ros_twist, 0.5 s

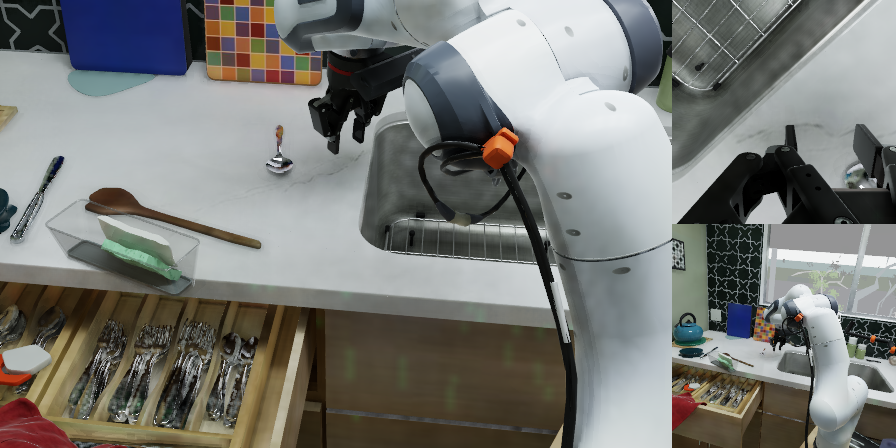R 584 -375 320, 10 -2 -100, 30 95 1, 48. Camera -19 553 1002, 44 -66 -61, -83 -56 0

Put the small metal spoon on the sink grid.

twist: {linear: {x: 0.171, y: 0.025, z: 0.011}, angular: {x: 0.03, y: -0.09, z: -0.81}}
gripper: {position: 0.056}
